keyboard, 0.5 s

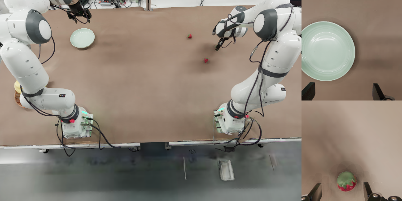R 545 1099 868, 0 100 0, 55 0 83, 64. L -481 924 937, 0 100 0, 100 0 3, 85. Camera 1131, 0 94 35, 100 0 0

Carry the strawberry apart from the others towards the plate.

R> f13 x4 L> w1
